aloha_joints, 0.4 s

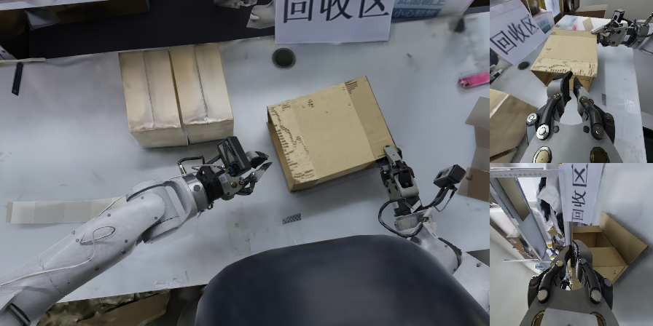R joints -114 -30 68 -112 34 -34 -31, 379 -303 121, 99 12 0, 0 -1 -100, 2. L joints 42 -43 -15 -108 43 -9 -1, 372 -31 157, 33 -90 -27, -94 -34 0, 2. Camera 191 34 969, 22 -3 -97, -12 -99 0
[0.735, -0.750, -0.254, -1.881, 0.745, -0.164, -0.016, 0.01, -1.984, -0.519, 1.183, -1.957, 0.587, -0.595, -0.536, 0.02]

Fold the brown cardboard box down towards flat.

[0.692, -0.802, -0.268, -1.871, 0.707, -0.152, -0.095, 0.00, -1.993, -0.607, 1.181, -1.993, 0.502, -0.530, -0.680, 0.00]
